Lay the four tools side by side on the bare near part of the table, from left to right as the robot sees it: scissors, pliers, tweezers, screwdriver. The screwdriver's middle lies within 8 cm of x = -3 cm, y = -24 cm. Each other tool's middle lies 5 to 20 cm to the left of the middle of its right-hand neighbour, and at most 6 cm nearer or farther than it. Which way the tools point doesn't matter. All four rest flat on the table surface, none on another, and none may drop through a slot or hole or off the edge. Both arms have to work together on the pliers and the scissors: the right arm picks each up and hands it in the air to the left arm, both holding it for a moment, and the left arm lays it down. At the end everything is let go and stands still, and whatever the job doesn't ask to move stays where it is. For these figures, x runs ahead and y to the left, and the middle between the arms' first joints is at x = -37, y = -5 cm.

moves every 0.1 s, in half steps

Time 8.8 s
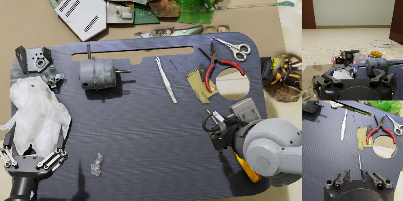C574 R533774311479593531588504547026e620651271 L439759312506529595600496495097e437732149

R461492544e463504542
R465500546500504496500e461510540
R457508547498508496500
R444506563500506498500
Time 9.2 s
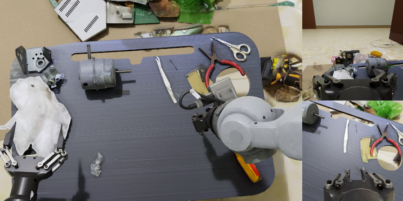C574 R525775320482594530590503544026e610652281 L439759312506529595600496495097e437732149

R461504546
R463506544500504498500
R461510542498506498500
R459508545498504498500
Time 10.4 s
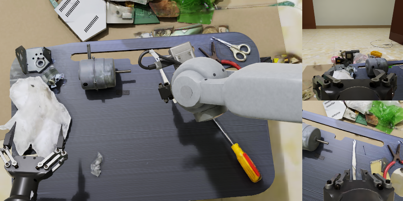C574 R510778335486595529592502538026e593656293 L439759312506529595600496495097e437732149

R487502513500502500500
R493502510
R498502506
hold
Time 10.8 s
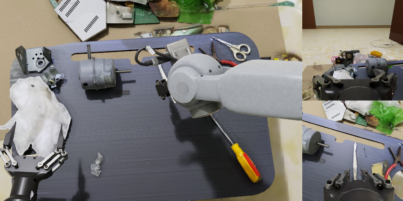C574 R509778337486595529593502537026e591657294 L439759312506529595600496495097e437732149

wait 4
R498512504
R497524508
R497538512
R499546516
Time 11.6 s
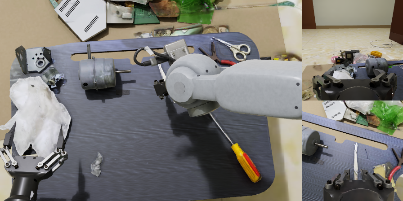C574 R508783338486595529593503537026e589660295 L439759312506529595600496495097e437732149

R499538512
R501524508
R500508506500502500475
R502504502500502498475
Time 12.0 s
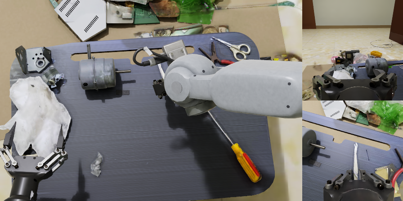C574 R507787340486595529593503537014e587663296 L439759312506529595600496495097e437732149

R502502500500502498484
R502500500500500500491
R504500500500500500491
R504500500500500500491
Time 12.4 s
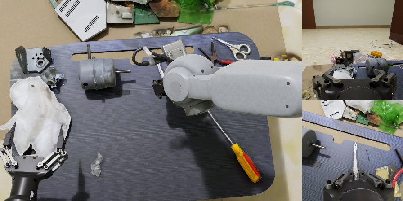C574 R507787340486595529593502537011e587662296 L439759312506529595600496495097e437732149

R504482498
R506462496
R511446487
R514442475
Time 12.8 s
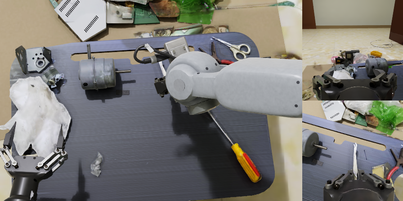C574 R509780338486595529593502537011e590659295 L439759312506529595600496495097e437732149

R509464479e527490486
R504486492e514504493
hold
hold
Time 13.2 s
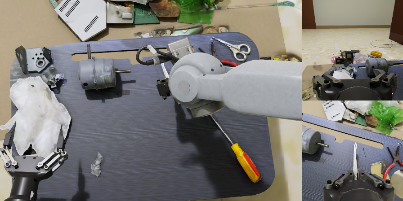C574 R509777336486595529593502537011e594657293 L439759312506529595600496495097e437732149

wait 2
R514500475500498500491
R525502449500494500491
R534504434500492500491
R536504430500492500491
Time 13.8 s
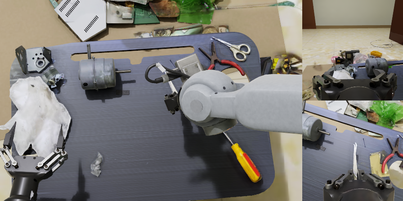C574 R514777327485595529591502541011e599657289 L439759312506529595600496495097e437732149

R536502430500490500491
R527502450498494500491
R525502449498494500491e538510474
R530502442500492500491e544512469
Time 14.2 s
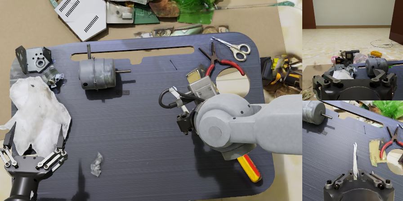C574 R520777316483595528588502547011e607657284 L439759312506529595600496495097e437732149

R535504428498492500491
R525504449
R523514453500494500491
R527524448500490500491
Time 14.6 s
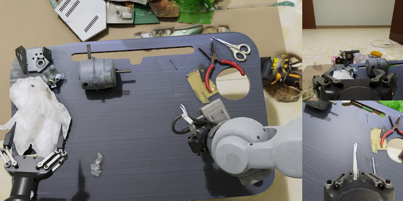C574 R525779306482594528586501552011e613659279 L439759312506529595600496495097e437732149

R528528442496492500491
R521532459498494500491e521524481
R514540469498494502491e515530489
R510534477
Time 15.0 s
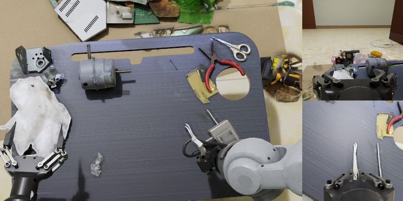C574 R528785298480595525583502556011e617663276 L439759312506529595600496495097e437732149

R506522492
R502510502500502500514
R500506502500502500513
R500504500500500500510
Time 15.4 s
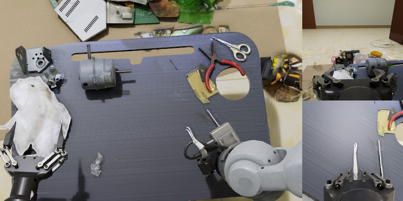C574 R529787298480595525583503556021e618664276 L439759312506529595600496495097e437732149

hold
R506488502500498500500
R510472505500496500500
R516464531504484504500
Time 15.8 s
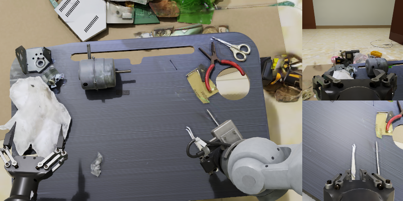C574 R529783299478594525580503560022e619661274 L439759312506529595600496495097e437732149

R519466551504474506500
R527480550502484502500
R525482554504482502500
R522482558504474506500e505460484
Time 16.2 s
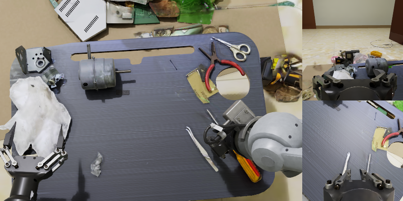C574 R532778308470593522568504573022e624657268 L439759312506529595600496495097e437732149

R528482560504480504500e496452494
R532486560502480502500
R526484562502474504500
R528484562504480502500
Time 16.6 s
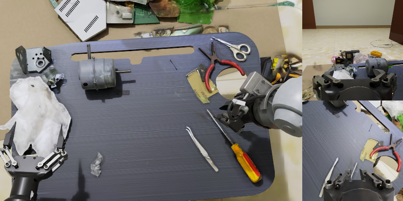C574 R536774320463591518553505584022e623650267 L439759312506529595600496495097e437732149

R526494564504478504500e475468520
R524502568504472506500e466470532
R530506562504478500500
R528510560504478502500
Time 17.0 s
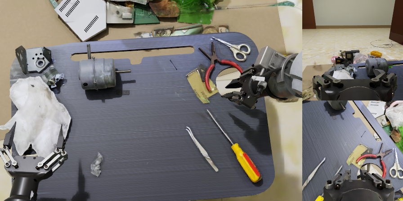C574 R540774331457589513537505593022e618646271 L439759312506529595600496495097e437732149

R524512564504472504500
R528514564504478502500
R522510560504482502500
R519510551504482502500
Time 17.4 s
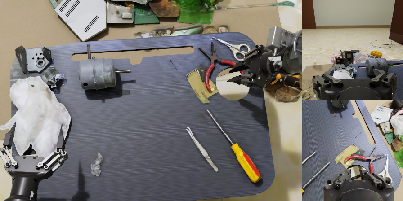C574 R544776341452588507521504598022e613649277 L439759312506529595600496495097e437732149

R517508549504484502500
R513506541502486502500e485524519
R510504533502488502500e491522513
R506500528502492502500
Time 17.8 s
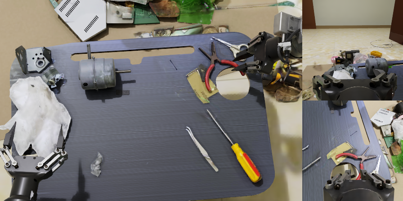C574 R547778348450587503511503599022e610653281 L439759312506529595600496495097e437732149

R505500522502494502500
R505502518502494500500
R507502516502494500500
R505502516502492502500
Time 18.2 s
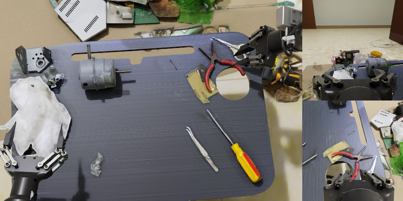C574 R548778351449586501507502600022e608654283 L439759312506529595600496495097e437732149

R505502516502494502500
R503502512
R500498506
hold
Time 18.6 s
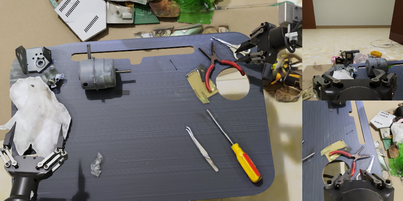C574 R548778353449586501505502600022e607656284 L439759312506529595600496495097e437732149

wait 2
R492510499
R486522499
R478536501500502500500 Le452490501
R474540502 Le440488502
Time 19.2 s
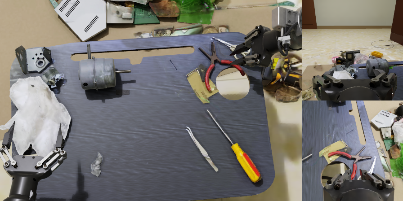C574 R545783352449586501506502600022e605658286 L439759312505529595600496496097e433732149

R480530501 L504502498
R488518501 L504502498
R496506506500500500479 Le480494501
R498504504500500500479 Le480494501
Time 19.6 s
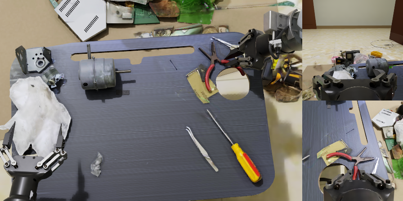C574 R543787352449586501505502600013e603660287 L439759312506529595600496495097e428731149

R500500502500500500487
R500500502500502500490
R500500502500502500490
R500500502500500500490
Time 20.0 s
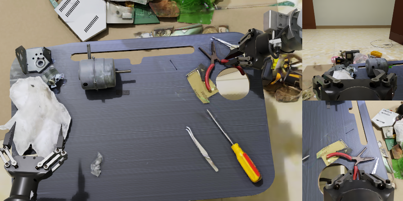C574 R543787352449586501506502600012e603660287 L439759312506529595600496495097e427731150

R500490500 L516502501494504502460
R500478500 L532504504488508505460
R490464493500502500490 L555496512484516507460
R483458485 L569496512479520509461e450526557
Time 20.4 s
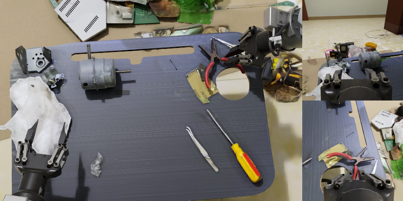C574 R542782352449586501506502600012e605657286 L447762312512541590599499488050e423733155

R483472485e521488483 L547490511488514507472e457516543
R473476476500506500490e523490481 L548490509488514507485
R458470465500510502490 L562502508479518509500
R460472471 L549490511488514505500
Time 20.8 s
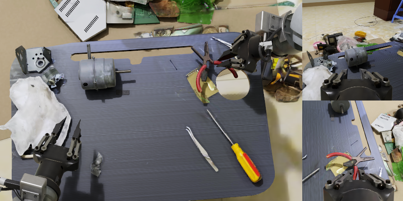C574 R536777347449586503510502599012e608654283 L457761314518552583597501478029e408735170

R458484467500502502490 L548496509485516509500e332448648
R453490459500506500490 L566504506477518509500e322420709
R458490465 L542500509485516513500e379432665
R458492465500504502490 L544502507485516513500e430438654
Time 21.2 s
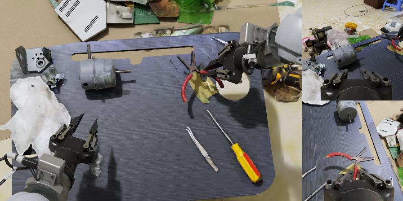C574 R529775341450586505513502599012e609652281 L468762315523563574595502468029e383724200

R454494463500508500490 L564506506477518511500
R456494463e510508493 L541498513487514509500
R456494465500504502490e510512495 L543500513487516509500e488446620
R454494465500508502490 L554508505479518509500e497430642
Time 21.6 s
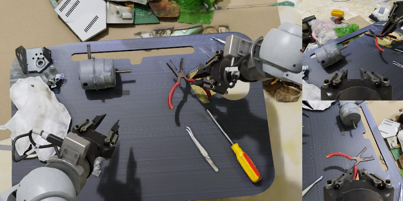C574 R521774335450586508518502598012e611653281 L479764315528574561590501457029e378714227

R458494463 L537494516487512509500
R464496470500502500490 L533500512490510507500
R468498474 L538504506488512505500
R466498470500502502490 L533500512490510505500e517446579
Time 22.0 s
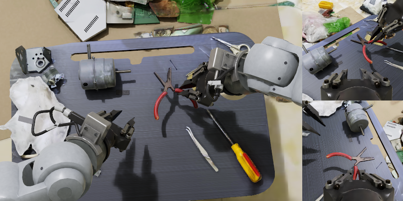C574 R514774329450586509521502598012e610653281 L487764317529581551586501450029e381705246

R473498478 L525500510492508505500e516454565
R479498483 L519498509494506506500
R483498487500502500490 L516500507496506504500
R485498487 L516498507496506502500e510468533
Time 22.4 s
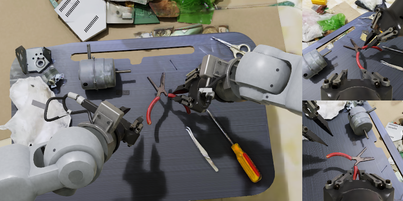C574 R510773327450586510522502597012e610653282 L491764318529584545584500446029e383699255

R485498487e488488507 L516500505496504502500e510462535
R487498487e485484509 L516498507496504502500
R489500489500502498490 L516500503496504502500
R493500492 L510498505498502502500e510466527
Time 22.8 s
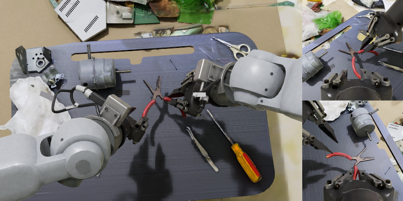C574 R508773325450586510523502597012e608652283 L493765318529586542583499444029e385694260

R494500494 L506498502e505466520
L500498504
hold
L502498502
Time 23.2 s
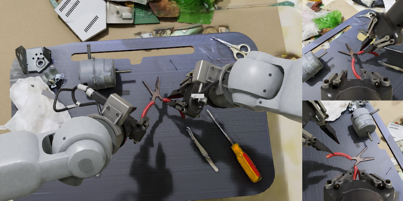C574 R507773324450586510523502597012e608652283 L494764318529586542583500444029e386690263

L502498502
L502498502
L502496502
L502496502
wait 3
L507512508
L511524515
L505522508e511478521
L503520508e511466523
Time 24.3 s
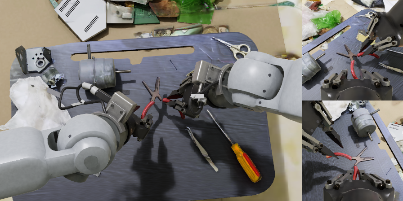C574 R507773324450586510523502597012e608652283 L496768320529586541583499444029e388689265

L503518512
L503522510
L503518508500498500500e513476521
L504516506e515466523
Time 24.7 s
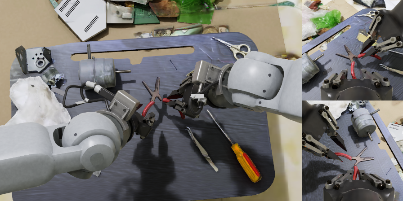C574 R507773324450586510523502597012e608652283 L497771322529586542583499444029e390685268

L500510506
L500512506
L504514506e513478517
L504512504e515470519
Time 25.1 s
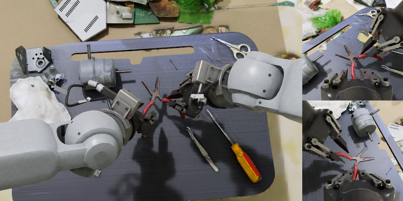C574 R507773324450586510523502597012e608652283 L497773323529586542583499444029e392682271

L498506502500500502471
L498502502500500502471
L500502502500500500482
L500500502500500500490e504488506
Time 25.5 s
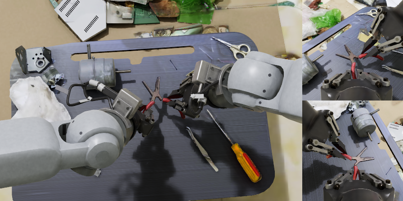C574 R507773324451586511524502597012e608652283 L497774323528586542583499444011e393679272

L500500500500500500490e504488504
L500500502500500500490
hold
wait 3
R500498500500500502514
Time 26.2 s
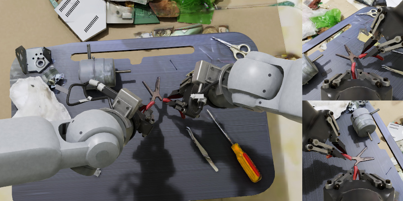C574 R507773324450586511524502597012e608652283 L497774323529586541583499444011e393678273

R500498500500500502514
R500498500500500500511
Re496492502 Le504488504
R512486501 Le506482506
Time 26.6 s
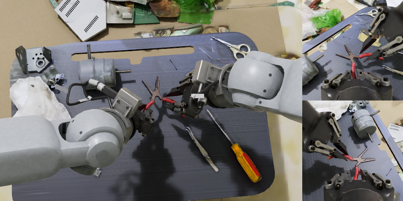C574 R507772324450586510523502597024e608651282 L497774324529586542583499444011e393677273

R524476502
R547478517498506496538 L501502490
R564486532496510494538 L503504482500498500490
R556492534498510496528 L503506480e508492506
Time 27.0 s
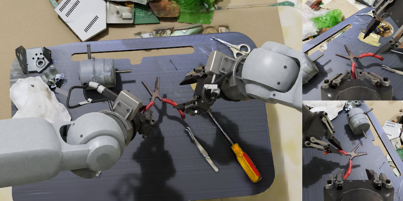C574 R514768327451587511526503597057e611647279 L497774322528586542584500445011e394676274

R558498540500510494509 L506510472498496500490e508494506
R563506544498512494500e500484494 L504508468
R567506552498514494500e496484496 L506510462500496500490
R567510550499512492500 L507512460
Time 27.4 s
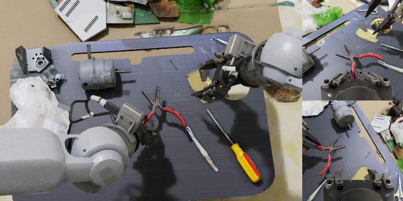C574 R525768335455588513533503594062e612645277 L498776317526586543585500448011e395677275

R567510548499512492500 L509512460498496500490
R567510550499512492500 L506512464
R565514548499512492500 L508512462498496500490
R567520548499512492500 L506510462
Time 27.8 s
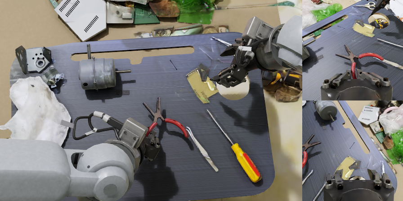C574 R537770344460590515540503592062e612646278 L499778311525586544587500451011e396680275

R565524544497512492500 L509510460498496500490
R563524544497512492500 L506512464e504530496
R555520542498512494500 L508510466498496500490e502530496
R548518533498510494500e483498513 L506506472
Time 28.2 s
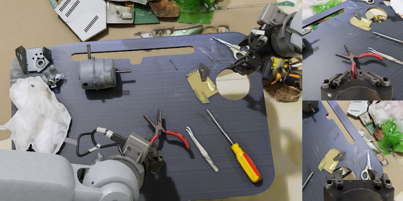C574 R547774352464592516547503588062e610647280 L500780304523587544589500453011e398684275

R538514526498508496500e481494513 L507502480
R533512522500504496500 L505504484500498498490
R529508518500504496500 L503504486
R523510513 L501504484
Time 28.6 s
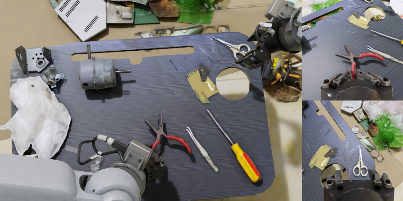C574 R552776355466593516549502587062e608647281 L501781302523586545589499455011e398686275

R519508511498504496500 L503502488
R519506511 L503502490
R517506511 L501504490
R519508509500504498500e486492507 L501504490500498500490
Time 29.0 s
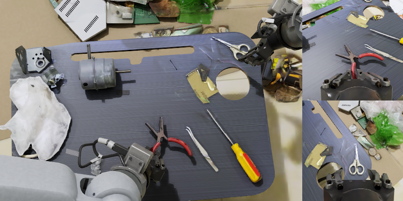C574 R554777357467593516551503586062e607647282 L501781301523586545589499455011e398687275

R517506509e485490509 L501504490
R516504507 L503500492
R510502505 L500500496
R506500502 L500500496
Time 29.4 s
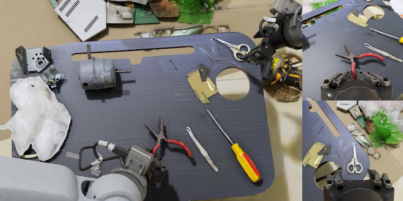C574 R555778358468593517551502586062e605646283 L501781300523586545590499455011e399687275

R506500502
R504500500
R504500500
R504500500
hold
